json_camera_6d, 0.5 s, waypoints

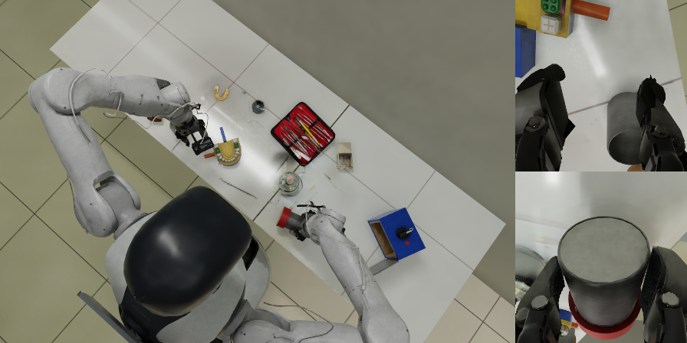R 151 190 1272, -20 10 97, -42 89 -18, 64. L -222 -118 1283, 15 40 91, -87 48 -7, 53. Camera 1348, 0 -19 -98
{"right": {"position": [0.151, 0.190, 1.272], "rotation": [0.885, 0.447, 0.130, -0.422, 0.888, -0.181], "gripper": 0.064}, "left": {"position": [-0.222, -0.118, 1.283], "rotation": [0.466, 0.779, -0.419, -0.872, 0.485, -0.069], "gripper": 0.053}}

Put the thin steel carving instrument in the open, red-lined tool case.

{"right": {"position": [0.149, 0.189, 1.271], "rotation": [0.886, 0.444, 0.135, -0.419, 0.890, -0.179], "gripper": 0.024}, "left": {"position": [-0.100, 0.034, 1.302], "rotation": [0.831, 0.511, -0.219, -0.548, 0.820, -0.165], "gripper": 0.040}}
